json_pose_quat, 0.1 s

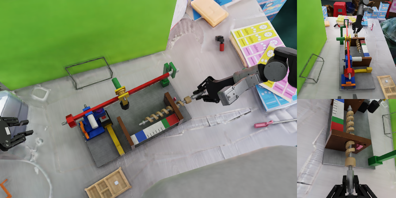R 366 -200 70, 18 74 -65, 90 14 41, 14. L 380 318 233, 12 -79 -61, -99 -15 0, 25. Camera 117 64 928, 32 -11 -94, -32 -95 0
{"right": {"position": [0.366, -0.200, 0.070], "rotation": [0.155, -0.526, -0.739, -0.390], "gripper": 0.014}, "left": {"position": [0.380, 0.318, 0.233], "rotation": [0.288, 0.680, -0.583, 0.338], "gripper": 0.025}}

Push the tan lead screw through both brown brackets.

{"right": {"position": [0.364, -0.192, 0.070], "rotation": [0.157, -0.526, -0.739, -0.392], "gripper": 0.000}, "left": {"gripper": 0.026}}
